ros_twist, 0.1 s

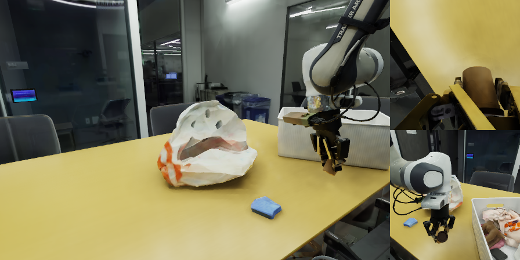R 356 -89 60, -19 -10 -98, 92 -37 -14, 42. Camera 2 537 343, 86 -43 -26, -45 -89 -3

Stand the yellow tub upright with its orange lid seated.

twist: {linear: {x: -0.003, y: -0.026, z: -0.027}, angular: {x: -1.01, y: 0.12, z: 0.14}}
gripper: {position: 0.001}
